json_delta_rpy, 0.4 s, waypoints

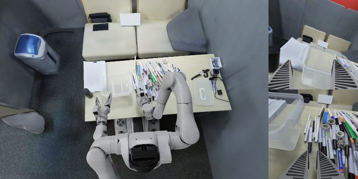R 398 -23 74, 64 14 -76, 23 -97 1, 24. L 354 272 207, 93 3 -37, 15 -94 31, 119. Camera 33 34 1272, 32 -1 -95, -6 -100 -1

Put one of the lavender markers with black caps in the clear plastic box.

{"right": {"position": {"x": -2.2, "y": 8.7, "z": -9.8}, "rotation": {"roll": 0.4, "pitch": -0.8, "yaw": -0.8}, "grip": 0.19}}
